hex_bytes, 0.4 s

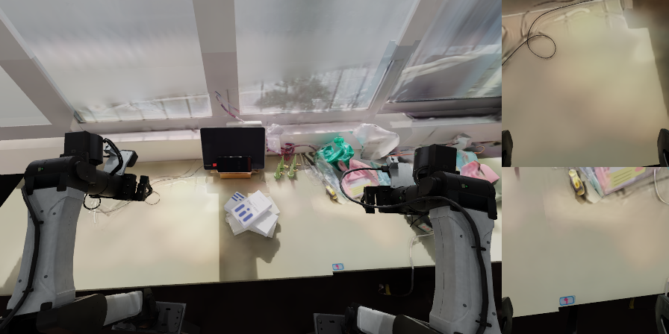R 362 519 314, 4 89 46, 100 -2 -5, 98. L -345 519 357, 4 88 47, 100 0 -8, 98. Camera 836, 0 76 65, 100 0 0

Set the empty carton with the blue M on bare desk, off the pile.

80080080080080080000079B9AF8A579B7878C6000
